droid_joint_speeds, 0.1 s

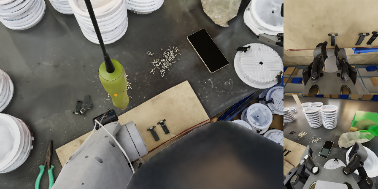R joints -90 -51 155 -121 0 -28 79, 354 -454 239, 90 36 -23, 37 -93 1, 121. L joints -76 -92 50 -126 -115 26 -23, 244 55 49, 1 0 -100, -4 -100 0, 21. Camera 193 31 791, 25 -14 -96, -48 -88 0

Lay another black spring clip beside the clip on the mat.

[0.00, 0.00, 0.00, 0.00, 0.00, 0.00, 0.00, 0.00, 0.02, 0.16, 0.27, -0.03, 0.58, -0.23, -0.18, 0.83]
